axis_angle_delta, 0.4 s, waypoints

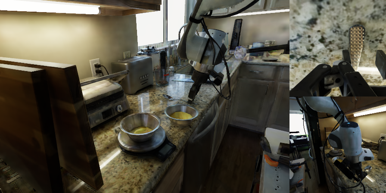R 459 -292 19, 25 4 -97, -9 100 1, 39. Camera 197 450 374, 56 -73 -39, -81 -59 -6

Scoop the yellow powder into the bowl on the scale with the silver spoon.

position: 0.6 -0.6 -0.6; rotation: -0.90 0.31 -0.32 0.9; gripper: 3.9
